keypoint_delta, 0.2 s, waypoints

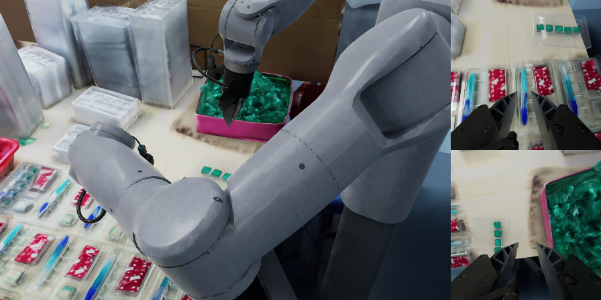R 27 652 882, -8 100 3, 42 1 91, 30. L -148 713 640, 15 91 39, 93 0 -36, 26. Camera 759, 1 65 76, 100 -2 0

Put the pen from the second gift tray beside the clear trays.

R501500500497500496501500504 L500511497492498505503498500
